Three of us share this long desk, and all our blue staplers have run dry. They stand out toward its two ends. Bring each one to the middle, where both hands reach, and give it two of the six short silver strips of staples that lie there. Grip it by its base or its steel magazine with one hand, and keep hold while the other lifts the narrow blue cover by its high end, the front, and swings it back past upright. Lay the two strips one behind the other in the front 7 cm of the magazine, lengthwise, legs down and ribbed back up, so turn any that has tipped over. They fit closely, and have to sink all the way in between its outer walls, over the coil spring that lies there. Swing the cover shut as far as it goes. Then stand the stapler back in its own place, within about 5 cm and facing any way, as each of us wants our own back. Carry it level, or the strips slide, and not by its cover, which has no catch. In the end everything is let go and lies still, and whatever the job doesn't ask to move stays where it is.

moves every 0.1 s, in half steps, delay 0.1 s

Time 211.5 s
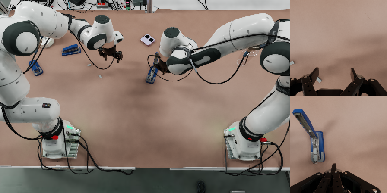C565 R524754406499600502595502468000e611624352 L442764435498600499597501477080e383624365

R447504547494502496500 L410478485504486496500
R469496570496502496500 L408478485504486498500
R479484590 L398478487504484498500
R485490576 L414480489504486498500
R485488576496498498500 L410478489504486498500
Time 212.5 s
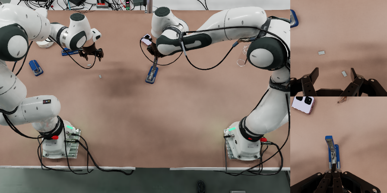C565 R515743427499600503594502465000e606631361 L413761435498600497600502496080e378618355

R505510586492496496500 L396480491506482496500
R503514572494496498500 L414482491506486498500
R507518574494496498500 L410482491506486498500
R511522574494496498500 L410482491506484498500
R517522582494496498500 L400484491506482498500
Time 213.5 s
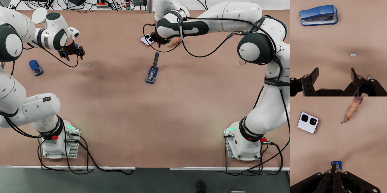C565 R520742449499600502594502465000e605639370 L383760436498600497599502514080e374616350

R507554540496496498500 L418486489506486496500
R500564524496496498500 L416488489506484496500
R498576514496496498500 L404488489506482498500
R496566514 L422488489508484498500
R496570514 L420490491508484498500
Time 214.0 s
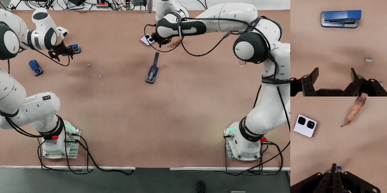C565 R522749453500600501594501465000e604643374 L367760436499600497597502524080e371616350

R496572512 L416494491508484498500
R498578512 L406496491506484498500
R498568510 L422496493506486498500
R500552510 L420500495506486498500
R500536510 L418504501506486496500
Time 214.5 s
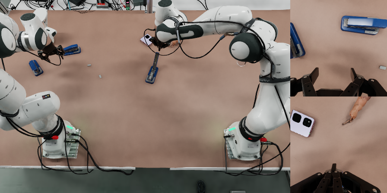C565 R521758453499600500594501466000e603646377 L353760435498600497594502533080e368616349

R502526510 L406506503506484496500
R502522512 L422506505506488496500
R498520500 L418508507506486498500
R490516488 L416508509506484498500
R486510476 L406508509504484498500
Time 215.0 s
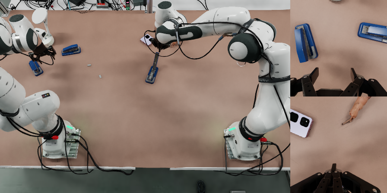C565 R522761453500600500594500466000e602648377 L338761434499600498591502542080e364617351

R488504478 L420506509504486498500
R494496476 L416508507504486498500
R498492476 L412508505504486498500
R500488472 L402508503504484498500
R504486474 L418506503504488500500
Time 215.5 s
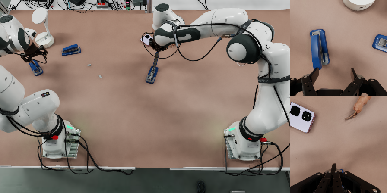C565 R518761450500600500595500468000e601648376 L324763435499600498586501551080e359619355

R502480466 L416506503504488498500
R501476456 L412506503502486498500
R499472446 L402506503502484498500e474518526
R501474450 L418504501502488498500e482516522
R499474444 L448502503502492498500
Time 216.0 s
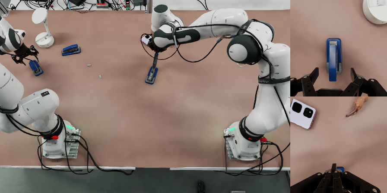C565 R516760447500600501595501468000e600646375 L308765436499600499581502559080e353622358

R499474440 L480500504
R497474432 L498496506
R495474428 L502492504
R495478426 L498490500
R495482426 L496490498
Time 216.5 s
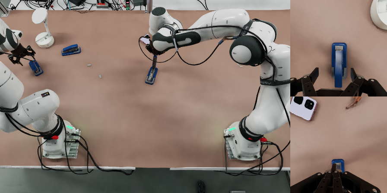C565 R513757439500600501595500468000e600643371 L304766436499600498580502560080e352623360

R497490426 L496492498
R497496426 L498492498
R497502426 L500492498
R497506428 L502494498
R499514430 L504494498
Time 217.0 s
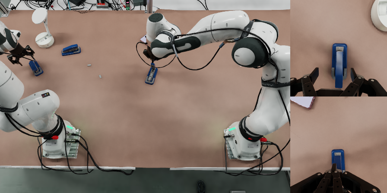C565 R510758429500600501595500468000e599640368 L304766436500600499579500561080e352623360

R499518434 L502494498
R501522440 L502496496
R503522446 L502498496
R507514462 L502500496
R510514468 L502502496
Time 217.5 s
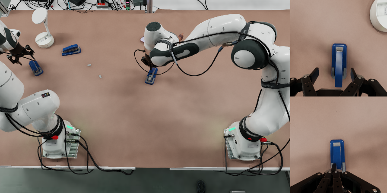C565 R507763420499600500595500468000e597640366 L304765437500600499579500561080e352623360

R510514474 L502502496
R510512480 L502502496
R508512480 L502502496
R506514482
R506512486
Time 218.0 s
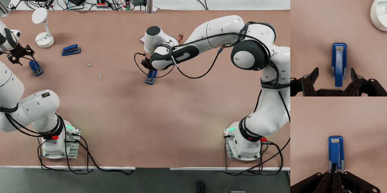C565 R507766416500600500595500468000e597640365 L304765436500600499579500561080e352623360

R506516486
R504518488
R504518490
R504516492
R504514494
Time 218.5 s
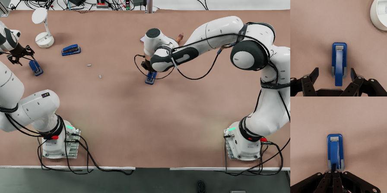C565 R507768415500600500595500468000e597640365 L304765436500600499579500561080e353623360

R506512496
R506508496
R506506496
R506506496
R506506496
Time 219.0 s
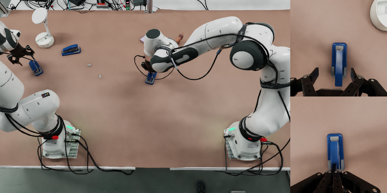C565 R507769415500600500595500468000e596640366 L304765436500600499579500561080e353623360

R506506496
R506506496
R506506496
R506506496
R506500496
R506494496
R506490496
R506486496
R506486496500500498540
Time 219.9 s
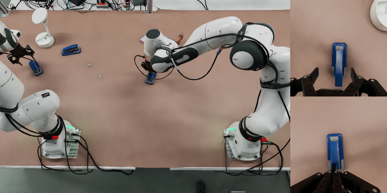C565 R507769415500600500594500467000e596640366 L304765436500600499579500561080e353623360

R506486496500500498540
R506486496500500498540
R506488496500500498540
R506488496500500498540
R506488496500500498540
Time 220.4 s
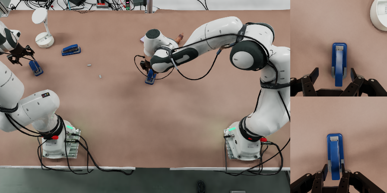C565 R506769415500600500594500467045e596640366 L304765436500600499579500561080e353623360

R508488496500500498529
R508488496500500498517
R506490498
R504494498
R502500496
